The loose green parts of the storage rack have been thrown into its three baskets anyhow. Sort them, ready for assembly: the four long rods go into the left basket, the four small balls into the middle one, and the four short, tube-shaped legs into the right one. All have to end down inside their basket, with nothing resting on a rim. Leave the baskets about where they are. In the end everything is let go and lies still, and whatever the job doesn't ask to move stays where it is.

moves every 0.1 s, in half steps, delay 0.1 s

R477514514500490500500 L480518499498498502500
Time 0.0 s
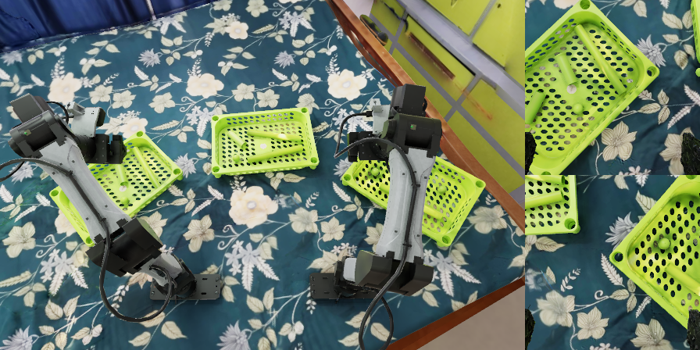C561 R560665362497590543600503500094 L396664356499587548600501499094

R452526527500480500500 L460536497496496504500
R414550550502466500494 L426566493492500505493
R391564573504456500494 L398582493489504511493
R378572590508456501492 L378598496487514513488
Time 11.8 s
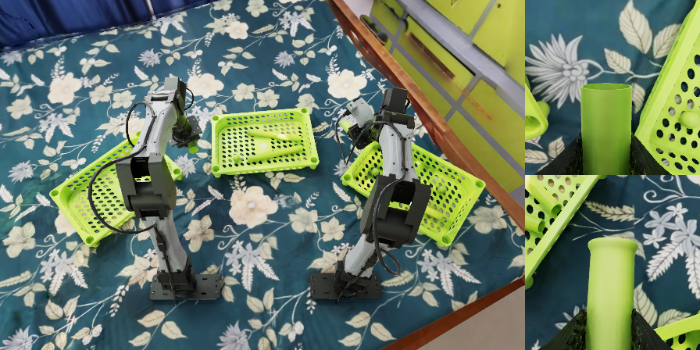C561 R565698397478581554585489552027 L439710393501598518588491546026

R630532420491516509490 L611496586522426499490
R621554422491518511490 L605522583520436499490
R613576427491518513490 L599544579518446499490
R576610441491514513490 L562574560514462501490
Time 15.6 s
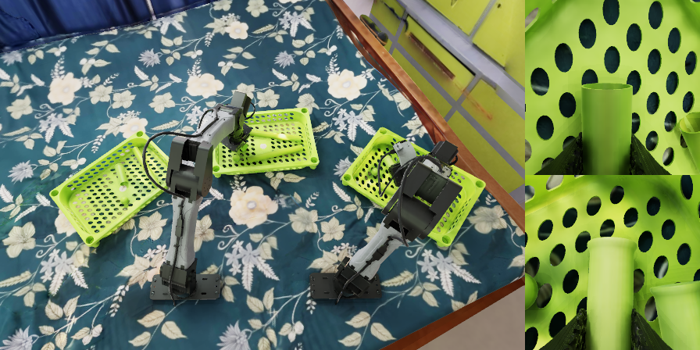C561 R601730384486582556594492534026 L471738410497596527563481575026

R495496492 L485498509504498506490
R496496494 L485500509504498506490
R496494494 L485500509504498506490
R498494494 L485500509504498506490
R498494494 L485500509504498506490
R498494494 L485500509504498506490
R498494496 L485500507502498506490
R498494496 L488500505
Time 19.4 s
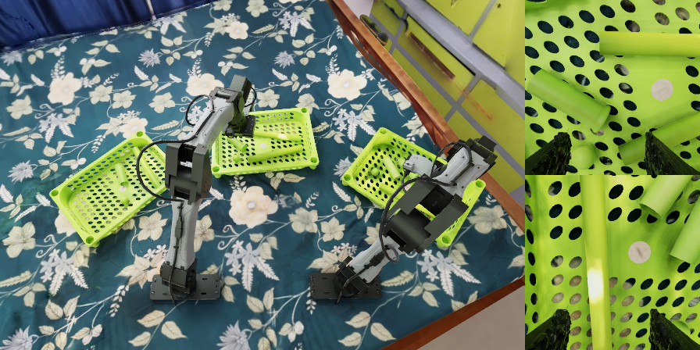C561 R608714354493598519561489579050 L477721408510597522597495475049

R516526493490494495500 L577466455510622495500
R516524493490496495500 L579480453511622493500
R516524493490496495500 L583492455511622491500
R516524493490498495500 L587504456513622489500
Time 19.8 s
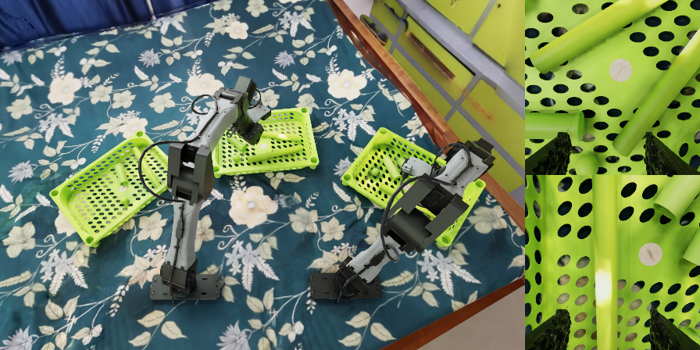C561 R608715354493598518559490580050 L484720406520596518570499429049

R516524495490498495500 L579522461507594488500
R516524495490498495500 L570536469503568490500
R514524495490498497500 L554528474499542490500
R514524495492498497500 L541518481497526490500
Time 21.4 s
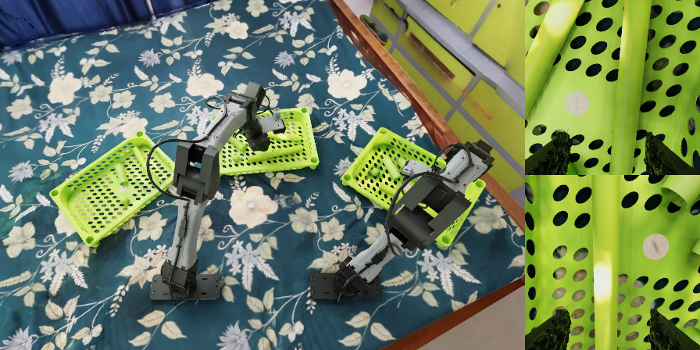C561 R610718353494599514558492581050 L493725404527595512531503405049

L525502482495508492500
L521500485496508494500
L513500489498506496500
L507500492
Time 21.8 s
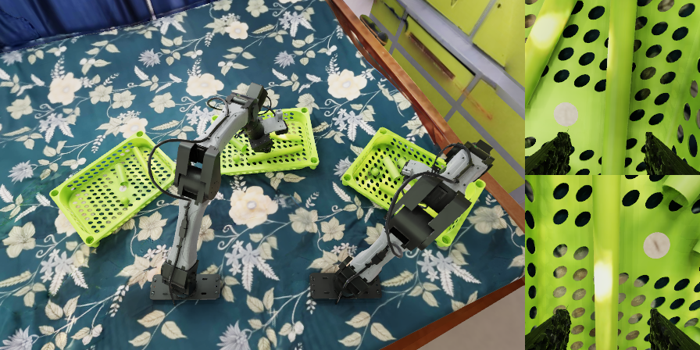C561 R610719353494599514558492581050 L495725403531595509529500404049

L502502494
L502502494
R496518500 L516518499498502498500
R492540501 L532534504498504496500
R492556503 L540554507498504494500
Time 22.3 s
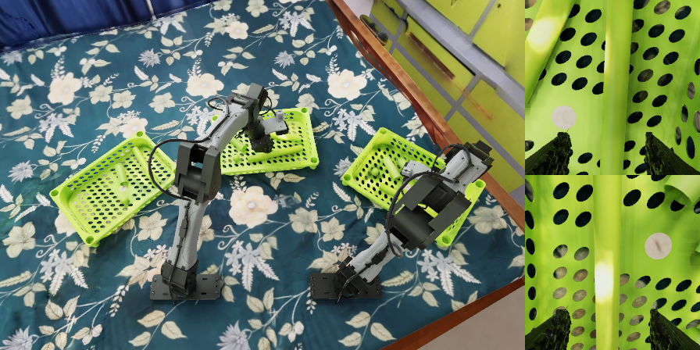C561 R610720352494599513558493581050 L496726402531595509528500404049

R497558512500500498500 L542560509498504494500
R503548518 L535544512502502494500
R503542520 L527532512502500494500
R501532516 L519522509504500494500
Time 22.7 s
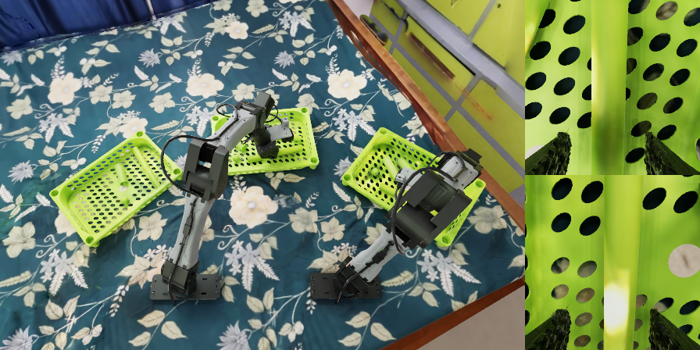C561 R608728352493599512557494582050 L501736403532594506525497403049

R501526514 L518518507
R499518512 L512512503
R499512510 L510508501
R497508508 L506508496
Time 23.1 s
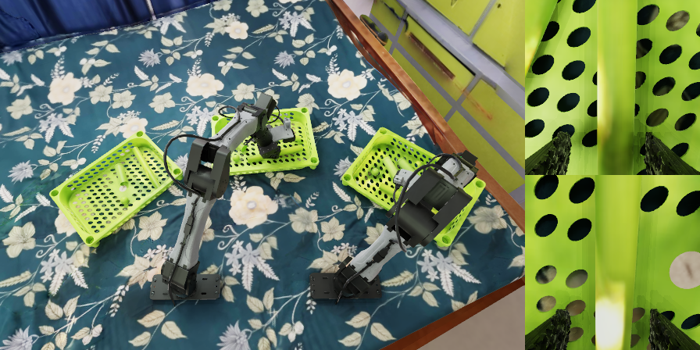C561 R609732353495599513557492582050 L503737404534594508524499403049

R498506506 L504508496
R496508506 L504508494
R496508506 L504508494
R496508506 L504508494
R496506504 L504508494
R494506504 L504508494
R494506504 L504508494
R496506504 L504508494
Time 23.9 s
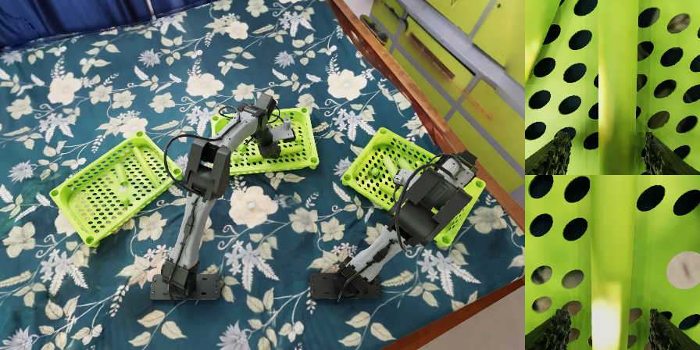C561 R609732353495599514557491582050 L503738404534594508524500403049

R496506506 L502506496
R494506506
R496506504
R496506504
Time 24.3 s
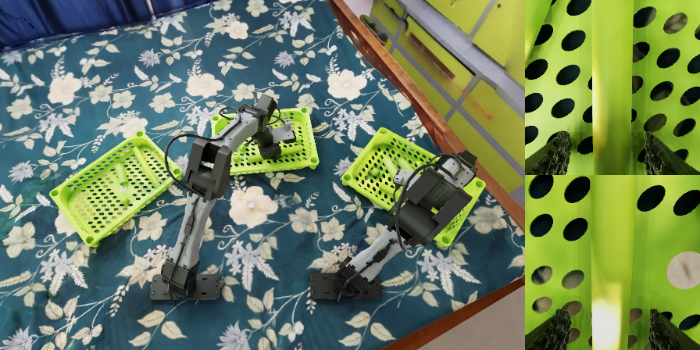C561 R609732353495599514557492582050 L504738404534594507524499403049

R496510504
R496516504
R496514504498502502488 L500500500498498500489
R496512504498502502488 L500500500498500500489
R496508504498502502493 L500500500500500500494
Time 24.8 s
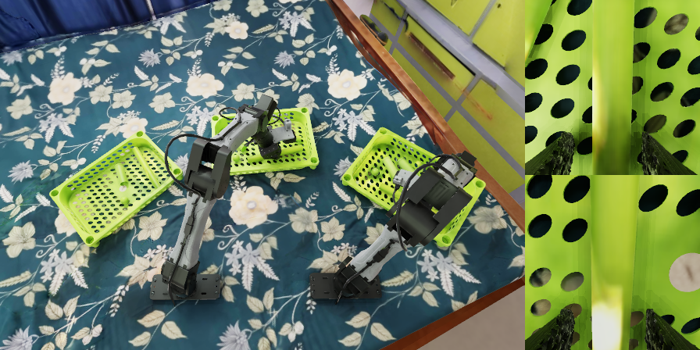C561 R609733353495599514557492582042 L504739404535594507525498403042

R496508504
R496508504 L500494502
R494508504 L500494502
R494508504498502502461 L500494502500500500461
R494508504498502502461 L500494502500500500461
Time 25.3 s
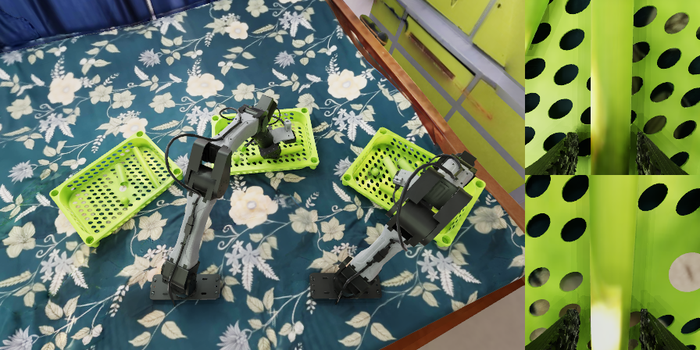C561 R609733353495599514557492582030 L504739404535594507525498403030

R494506504500502502480 L498496502500500502480
R494506504500502502480 L498494502500500502480
R494506504500502502480 L498494502500500502480
R496470506502502500490 L500452504504500500490
R497432508504500496490 L500410504506500498490
R495392508504500496490 L488352495508498499490
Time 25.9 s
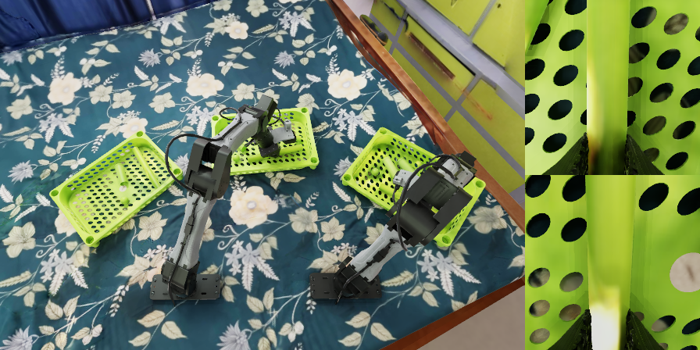C561 R609733353495599513557492582021 L504739404535593507525498403021

R495352508506500496490 L477302482508498497490
R469336512504494496490 L436298470506490498490
R437342510500488502490 L398300465508484499490
R391378517496478506490 L357340452506474498490
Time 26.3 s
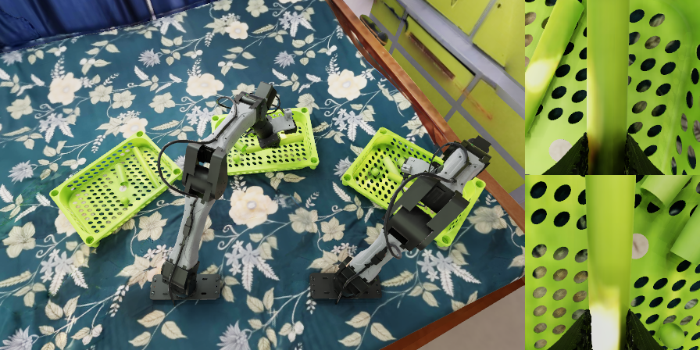C561 R611715357500598518555485582021 L502721403536593509526500403021

R366408523493472508490 L323390444502468500490
R352436528493468508490 L314440435498464502490
R356450532496468506490 L323458444504464502490
R361468539496470506490 L333464451508464501490
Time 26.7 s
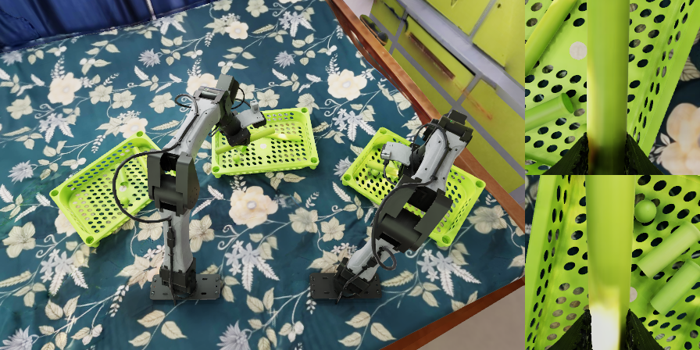C561 R591705363495599515538488592021 L476709394533594512543497410021

R365482543496472506490 L338458461516462499490
R369488547496474504490 L336454467520458501490
R370492549496476504490 L336454465520456501490
R372496552496478504490 L338458463520456503490
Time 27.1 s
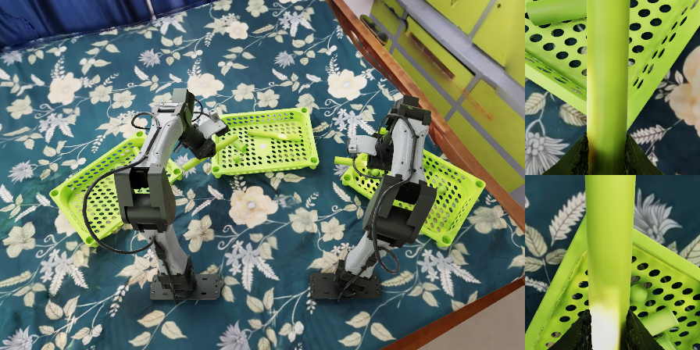C561 R569704370490599512517489598021 L449709384529594518563495423021

R372496554496480504490 L336462461518454505490
R372494554498480504490 L339464457516452505490
R372490556500482504490 L337464457514452507490
R370492551498484504490 L337478455510452507490
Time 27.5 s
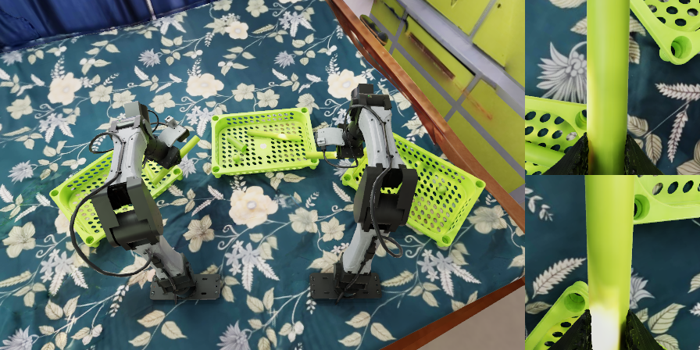C561 R548705379487599510500490599021 L422709377522594527583497445021

R370494551498486504490 L337490455506450504490
R370500549496488504490 L339492451504452504490
R371506545494488504490 L339492451504452506490
R375522542494490502490 L337498453504454506490
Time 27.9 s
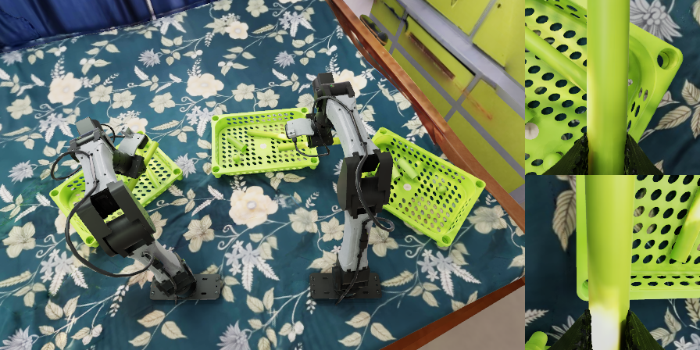C561 R527705389485598511488488598021 L396710368513594532596497472021

R379538538492492501490 L330494461505454508490
R400564525492494501490 L330506465507456511490
R420584521492496499490 L332522465507460513490
R453590513 L366554473505468510490
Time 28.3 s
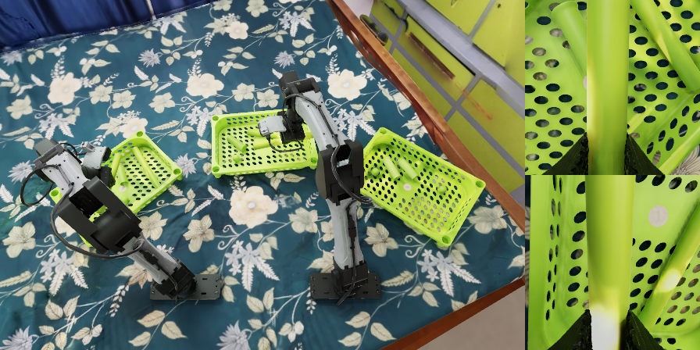C561 R508713395484599506479490597021 L372715359505594534600495498021

R473590518 L391574483505476512490
R485582515 L422574495505486512490
R489572515504504504490 L446574496503492512490
R487556517506504504490 L460556497503494512490
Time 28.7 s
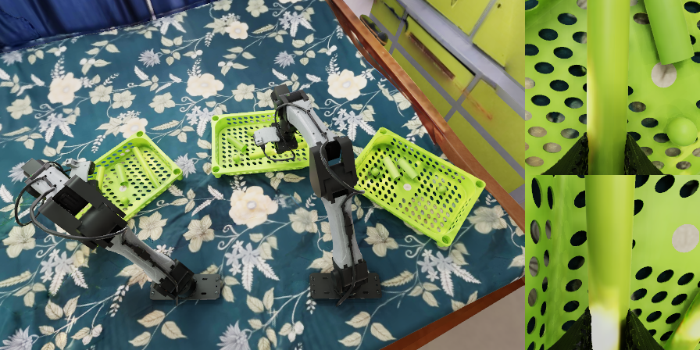C561 R505727395485599503478494597021 L359729355501594534599495509021

R487544517506504504490 L462538495503494512490
R487534515504504504490 L464520494503494512490
R487532511 L466512494501494510490
R489526507 L473506490499496508490
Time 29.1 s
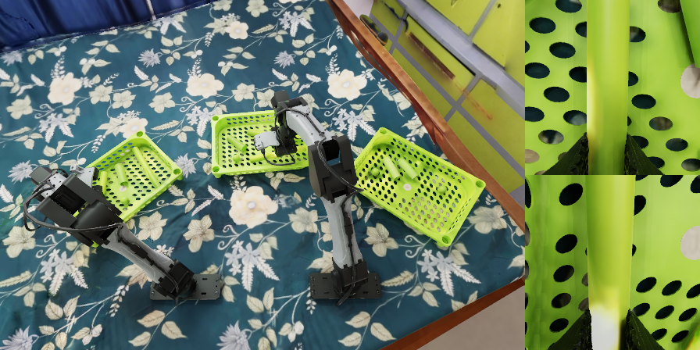C561 R505732396485599505478491597021 L357737356499593536599497510021

R492522503 L479502491499496508490
R492516503 L481496489500496506490
R492514501 L483494487500496506490
R492514499 L483492487498496506490
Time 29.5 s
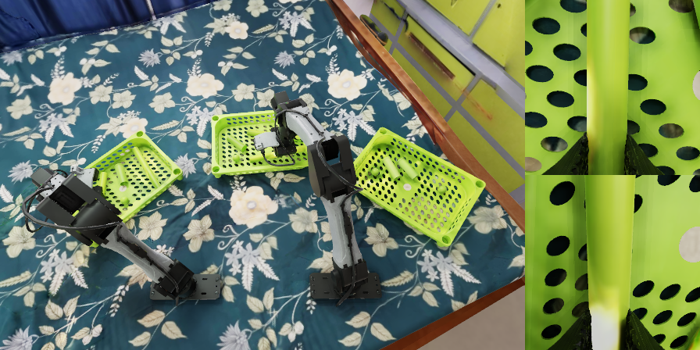C561 R505733397484599506478491597021 L356739356498593536599498511021

R492514499 L483492487498496506490
R492514499 L485492487498496506490
R492514499 L485492487498496506490
R492514499 L485492487498496506490
R492514499 L485492487498496506490
R492514499 L485492487498496506490
R492512499 L485492489498496504490
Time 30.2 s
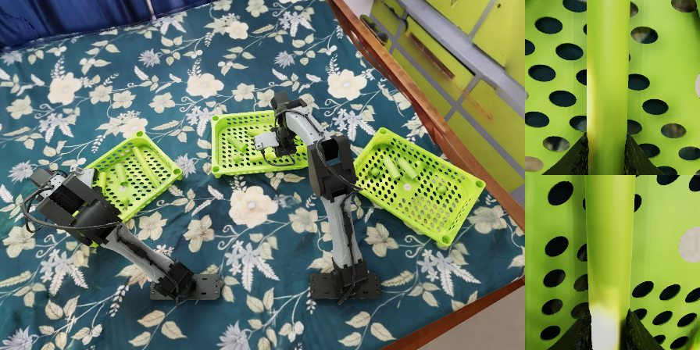C561 R505734397484599506479491597021 L356739356498593537599498511021

R492506499 L487492489498496504490
R492500499 L487492489498498504490
R492496499 L487492489
R494496500 L487492491
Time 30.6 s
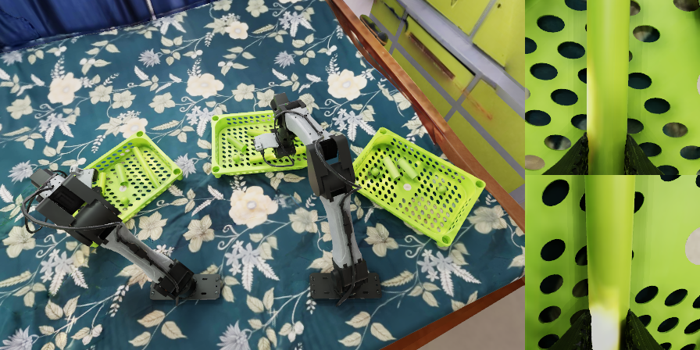C561 R505736397485599505480492598021 L356739356498593537599498511021

R494496500 L487492491
R494496500 L489492491
R494496500 L489492491
R494496500 L489492491
R494496500 L489492491
R496496500 L487492491
R496496500 L488492493
L490492495
L492492497
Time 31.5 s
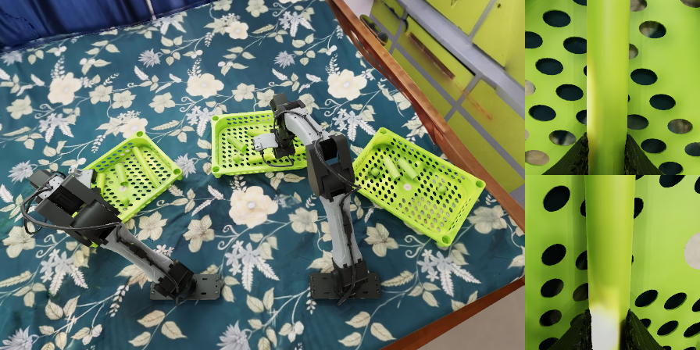C561 R504736397484599505480492598021 L355739355498593536599498512021

L492492497
L492492497
L492492497
L494492498
L494492500
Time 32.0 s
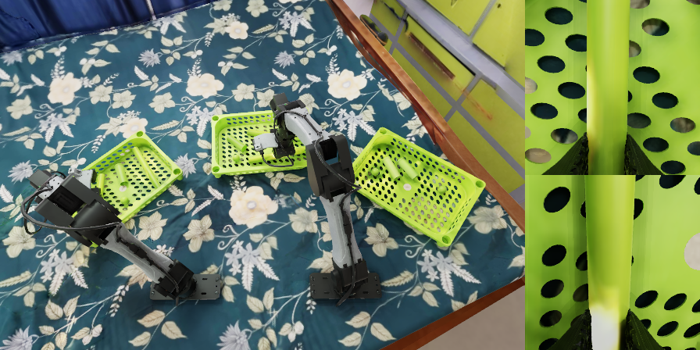C561 R504736397484599505480492598021 L355739355497593536599499512021

L496490502
L496490502
L496492502
L496490502
R500498502502500500520 L496490502500500502520
R500498502502500500520 L496490502500500502520
R500498502500500500518 L496492502500500502518
L496492502
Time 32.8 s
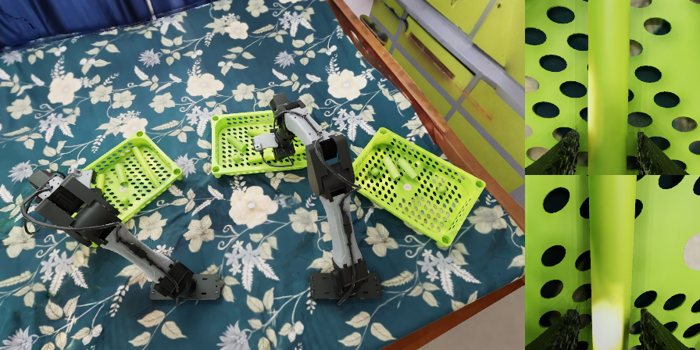C561 R504736397484599505480492598039 L354739355497593535599499512040

L496492500
L496492502
R498452506506500500500 L494446502504500506500
R497408508508500503500 L492398503505500510500
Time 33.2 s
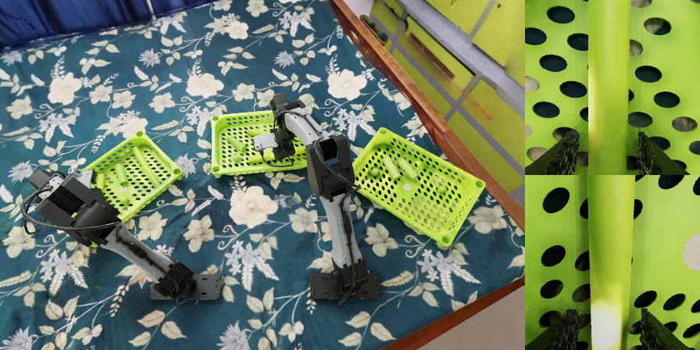C561 R504735397484598505480491598040 L354739355497593536599499513040

R479370509511526513500 L511356521501488508506
R464348500511554523500 L534326536500476504506
R440370492504580534509 L572354565494462498511
R418392499503594546509 L610400588491454489508
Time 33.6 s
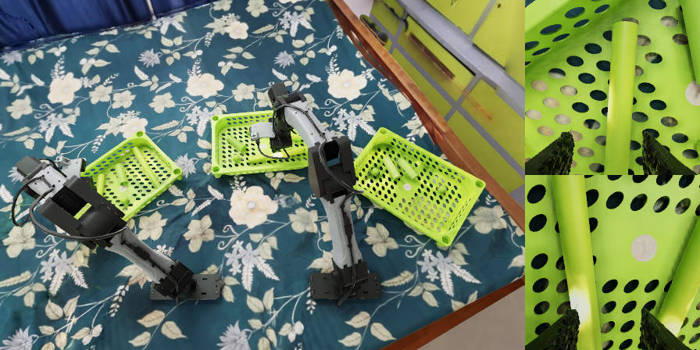C561 R499723401479597513493485599042 L353722359489592536598504518048

R405428510498600556510 L611488582483456483508
R402462520494604562505 L590544564481458483500
R406510534488600561507 L542562537485466489500
R405538546486594559500 L511570521488474493500
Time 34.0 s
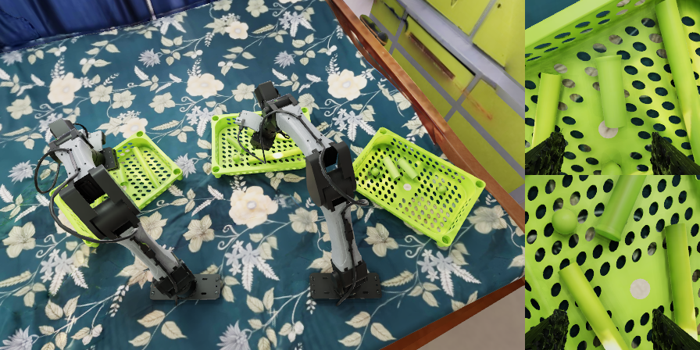C561 R485716400467592521539493592053 L371717374491595530595499531057

R420536553493568548500 L495544510494482500500
R436540552498544534500 L493520512500490502500
R463534538499526520500 L495508510502494504500
R482518527501516512500 L499508508
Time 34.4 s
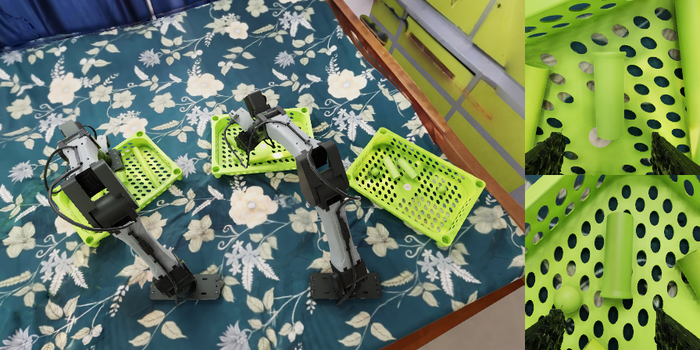C561 R474722406458586528565508575057 L371723374491596525592499539057

R491496521505510508500 L500508506
R493488520508506507500 L502508506
R493490518508504505500 L502508506
R495492516508504505500 L502508506
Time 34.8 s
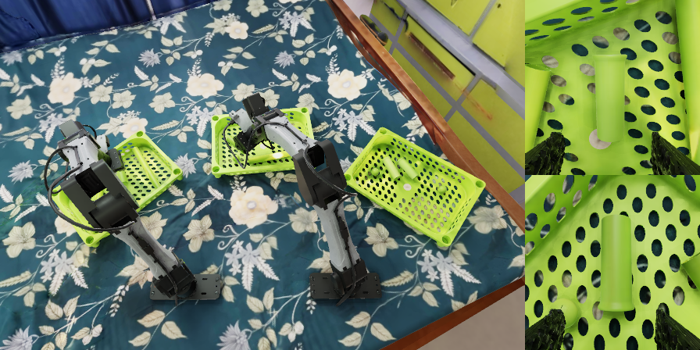C561 R473724407457586528568510572057 L371723375490596525592499539057

R495492516508504505500 L504508506
R495492516508504505500 L502508506
R495492516508502505500 L502508506
R495494514506502504500 L504508506
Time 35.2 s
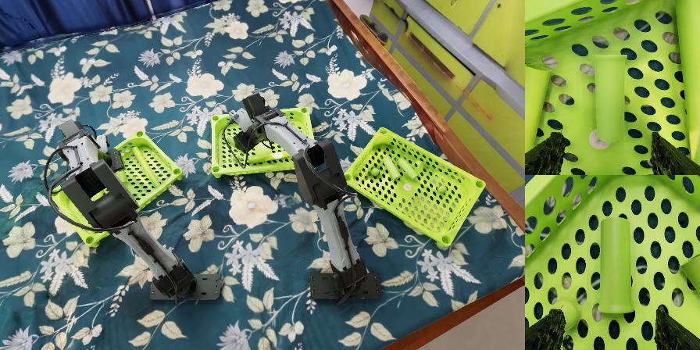C561 R473724407457586529569510572057 L371723375490596525592499539057

R497494514506502502500 L504508506
R497494514506502502500 L502508506
R497494514506502502500 L504508506
R497494514506502502500 L504508506
R497494514506502502500 L502508506
R497494514506502502500 L504508506
R497494514506502502500 L504508506
R497494512506502502500 L504508506
R499496510 L502508506
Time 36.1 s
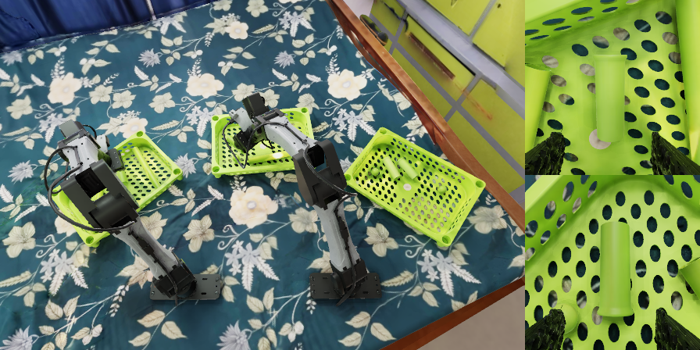C561 R472723408456585530568510572057 L371723375490596525592499539057

R500498506 L502508506
R502500504 L504508504
L504510504
L506510504
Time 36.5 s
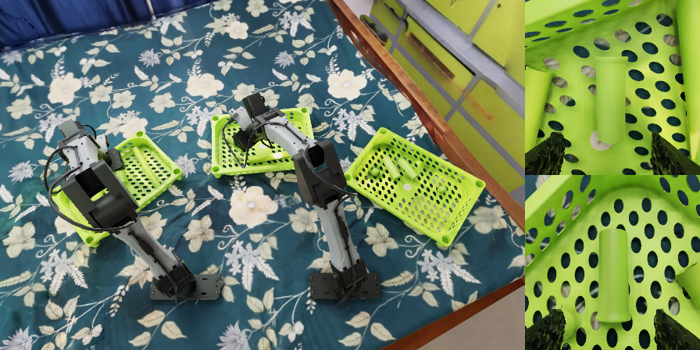C561 R472723409455584531568510572057 L370723375490596526592499540057

L506510502
L506510502
R504502502 L506510502
L506508502
R504502500 L506508502
L506510502
R504502500 L506510502
R493518510500498498500 L501530510498496502500
R483534519500496498500 L499550516498494504500
R472550524500494498500 L497568522498494506500
R466554524500492500500 L497578522496496504500
R469540516500492500500 L495564522
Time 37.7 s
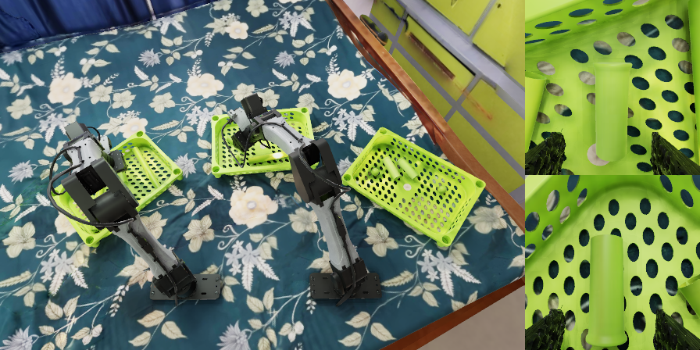C561 R470729412456585530568510572057 L370729376488596524591501542057

R471522514504492502500 L491548519
R475508510504492502500 L493534516
R477502511506494502500 L497528514
R482500507504494502500 L501524508
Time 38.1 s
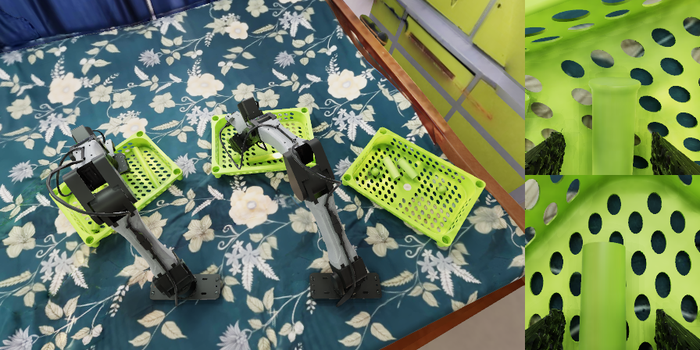C561 R467735413456585529568511573057 L369736378487596524591502542057

R486500501504494502500 L504520504
R490498501502494500500 L506516502
R490496501502494500500 L506516502
R490498499502494500500 L506516502
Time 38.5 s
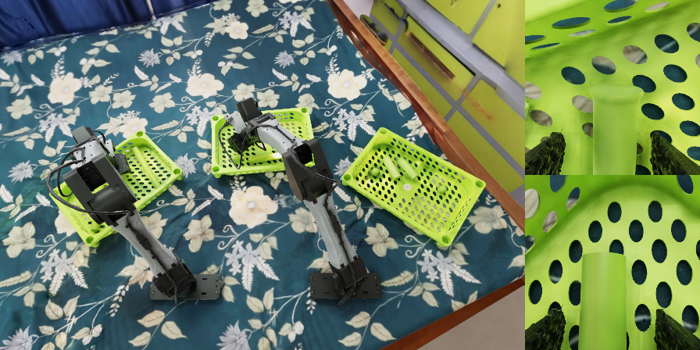C561 R466735414455584529568510573057 L368737379487596524591502542057

R492500495 L508516503
R494500496 L508516501
R494500496 L508516501
R494502496 L508516501
R492502495 L508516501
R494500496 L508514503
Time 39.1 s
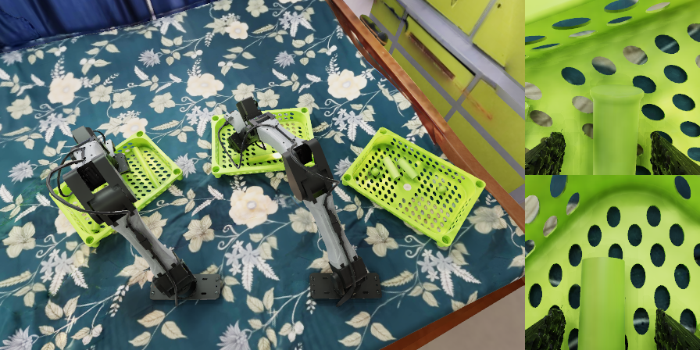C561 R466735415455584530567510573057 L368737379486596524590502543057

R494500496 L506514502
R494500496 L504510502
R494502496 L504508500
R494500496 L504508502
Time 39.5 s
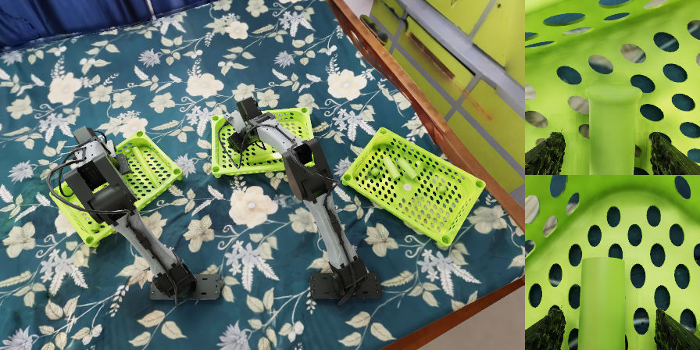C561 R466735415455584530567510573057 L368738379487596524591502542057

R494500496 L504508502
R494500496 L504508500
R494502496 L504508502
R494502496 L504508502
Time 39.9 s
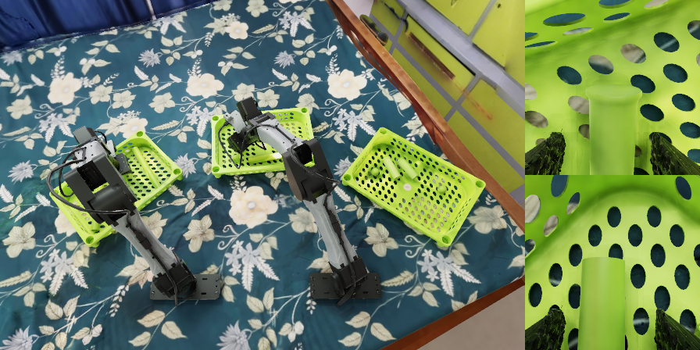C561 R466735415455584530567510574057 L368738379487596524591502542057

R494502496 L504508500
R494500496 L504508502
R496500496 L504508502
R496500498 L504508500
L504508500
L504508500
L504508502
L504508502
R498502496 L504508500
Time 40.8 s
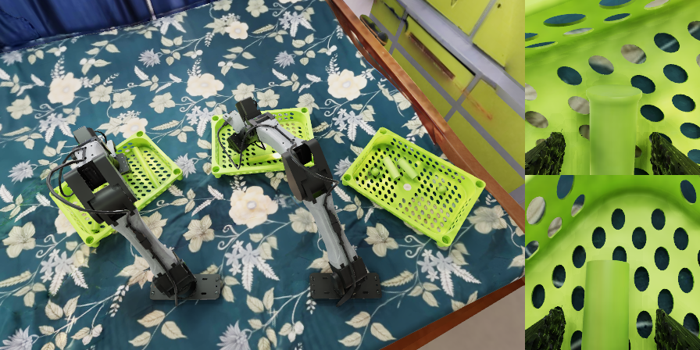C561 R465735414455584530566509575057 L368738379486596524590502543057

R500502496 L504508500
R500502496 L504508500
R500502496 L504506500
R500502496 L502506500
R502502496 L502510500
R502502498 L502514500
R502502498498500500487 L502514500500500500487
R502502498498500500487 L502510500500500500487
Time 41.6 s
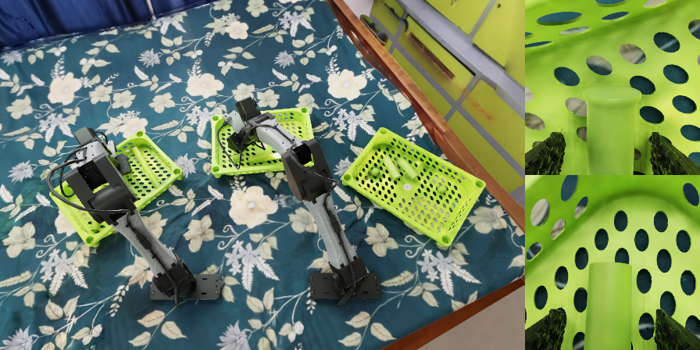C561 R465734414454584529565509575054 L369739379486596524590502542054

R502502498498500500492 L502506500500500500492
R502502498 L502504502
R504502498 L502504502
R504502498 L502504500
R504502498498500498460 L502504502500500500460
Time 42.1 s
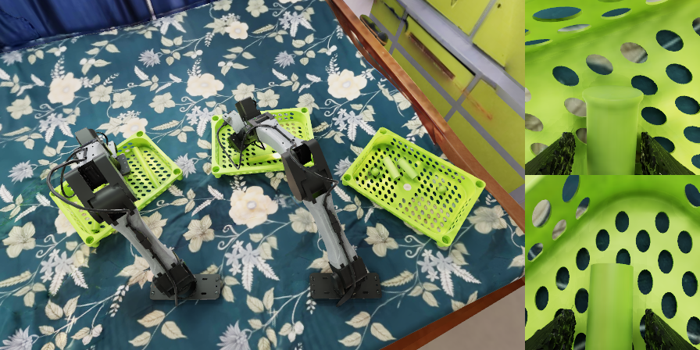C561 R465734414454584529565510575044 L369739379486596524590503543044

R504502498498500498460 L502504502500500500460
R504502498498502498475 L504504500500500500475
R506504496498502498475 L504504500500500500475
R506504496498502498475 L504504500500500498475
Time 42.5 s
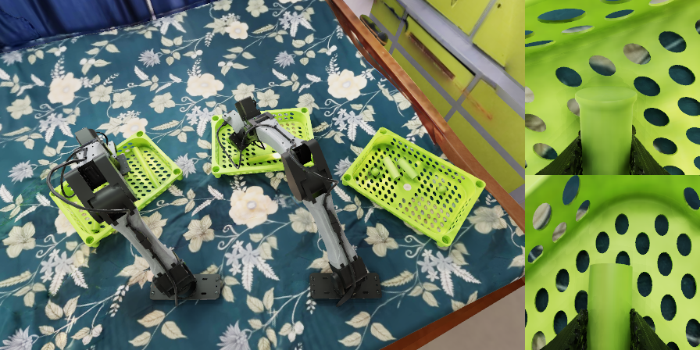C561 R464734414454584529565510575026 L368739379485596523590503543026

R504450498502502500490 L502462504504500502490
R504396500506502502490 L502420506508500505490
R512348495506502502490 L502378504508500505490
R521308491508502503490 L504338504508500505490
R564304470506498500490 L525310514510500505490
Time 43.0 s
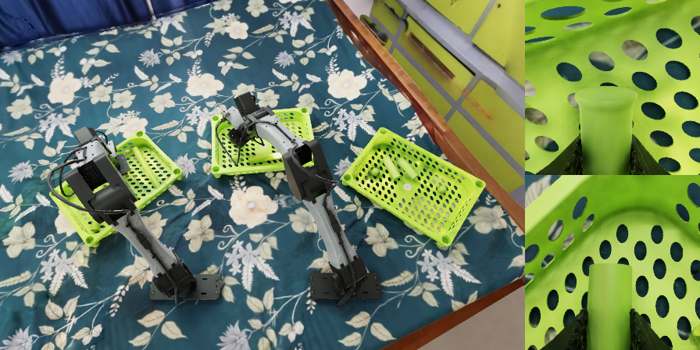C561 R464727415454584529565510575026 L368736379486596523590503543026

R608314451506494496490 L555308514510500501490
R649362430503490492490 L601348513504496494490
R679412426499490488490 L631386513501494490490
R686460420497486486490 L646422512501488486490
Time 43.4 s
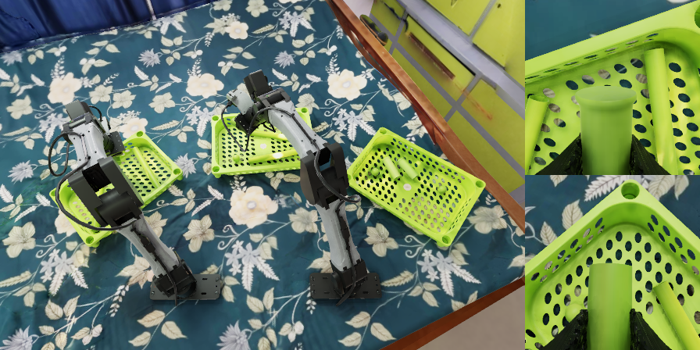C561 R476702409453583531562506578026 L375713386484594529591502542026

R676486418497482486490 L643438516503482486490
R668490411497478488490 L637442519507474488490
R662482411501476490490 L633448519507468488490
R660476411503474492490 L631472521503464488490
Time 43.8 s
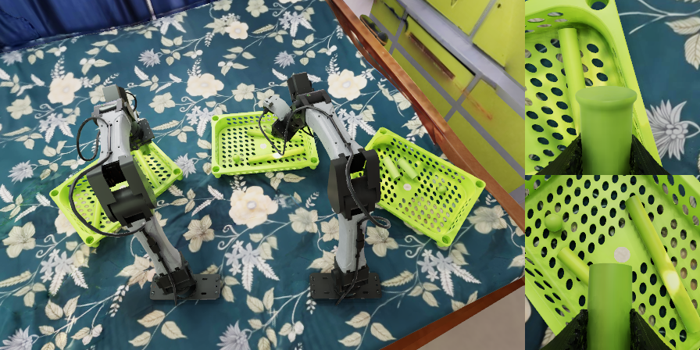C561 R505702400457587526559505581026 L400709392489595528589497545026

R659476406502474494490 L629492523499462486490
R657480402500476496490 L625490526501460488490
R653486398498478498490 L622488530503458488490
R649488394498482500490 L622488534503458488490
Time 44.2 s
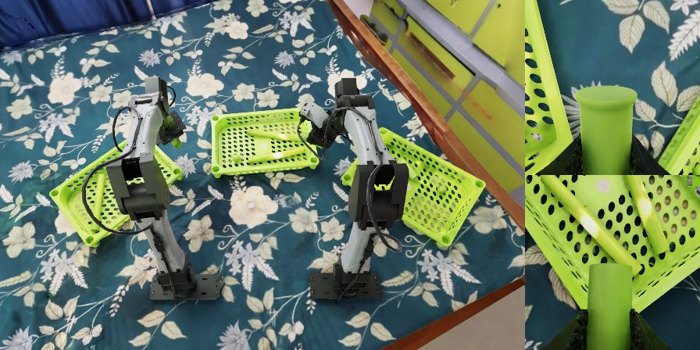C561 R532700392459588526553500585026 L424709398492596528582491556026

R644488389498484502490 L622486534503458488490
R640498389496490506490 L620490534503462488490
R636506391493494510490 L618494532503464490490
R630512390493500514490 L614510530501468492490
